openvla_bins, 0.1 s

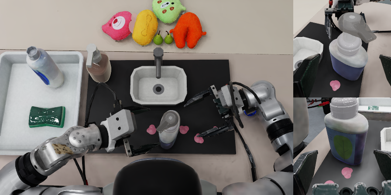R 116 54 779, -90 40 15, -33 -87 36, 76. L 9 66 717, 90 -14 42, 29 90 -33, 75. Camera 849, -4 -33 -94

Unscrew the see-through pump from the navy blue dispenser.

128 127 128 128 128 128 238 128 128 128 128 128 128 230
